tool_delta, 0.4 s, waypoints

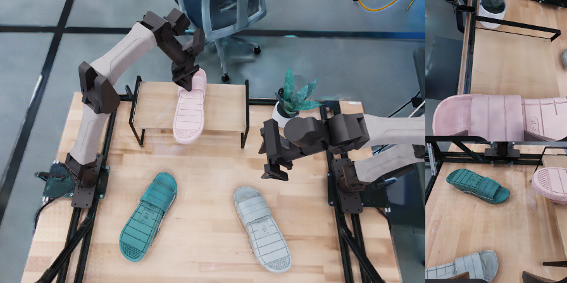R 155 778 298, -73 68 -2, -2 0 100, 73. L -74 837 632, 59 78 -18, -2 -21 -98, 74. Camera 1041, 1 90 43, 100 -1 0

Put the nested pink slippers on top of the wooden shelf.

R500500500500500500500 L499504502498500499499
